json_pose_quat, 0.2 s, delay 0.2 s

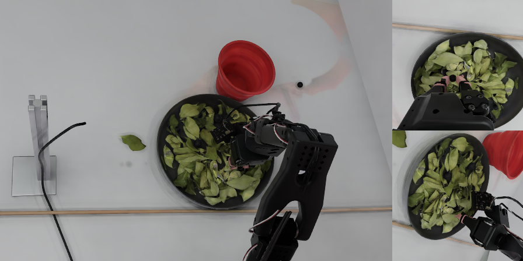R 204 -48 59, 1 -7 -100, -4 100 -7, 11. Camera -32 257 753, 38 -30 -87, -12 -95 27
{"arm": {"position": [0.204, -0.048, 0.059], "rotation": [0.002, -0.019, 0.999, -0.035], "gripper": 0.011}}

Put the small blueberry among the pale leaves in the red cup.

{"arm": {"position": [0.290, -0.065, 0.117], "rotation": [0.164, 0.080, 0.982, -0.056], "gripper": 0.010}}
